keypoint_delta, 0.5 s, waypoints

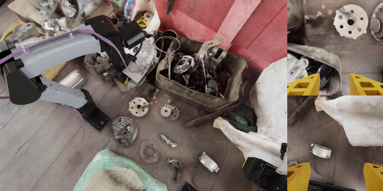R 339 504 -19, 20 90 39, 90 0 -44, 57. L -64 564 316, 18 98 -6, -57 5 -82, 31. Camera 772, 0 92 39, 100 0 0

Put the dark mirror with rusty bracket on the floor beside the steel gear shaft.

R500500500496500502504500498 L409524666490497490487504481
